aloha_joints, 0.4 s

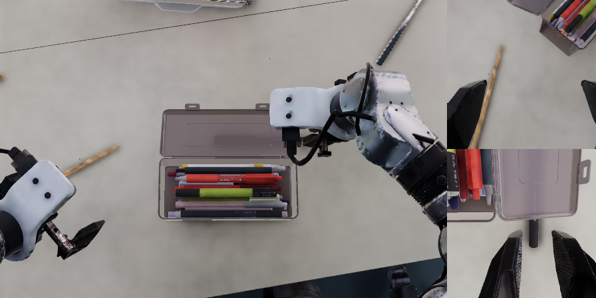R joints -62 -58 59 11 19 35 68, 313 -155 53, 4 33 -94, 99 -16 -1, 25. L joints -40 92 -33 -27 -71 46 -28, 258 146 123, 36 -53 -77, -83 -56 0, 82. Camera 142 -15 844, 20 -3 -98, -15 -99 0
[-0.700, 1.614, -0.577, -0.476, -1.247, 0.810, -0.492, 1.00, -1.088, -1.009, 1.038, 0.193, 0.324, 0.611, 1.194, 0.30]

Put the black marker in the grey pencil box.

[-0.700, 1.614, -0.577, -0.476, -1.247, 0.810, -0.492, 1.00, -0.998, -0.924, 1.060, 0.308, 0.291, 0.508, 1.105, 0.32]
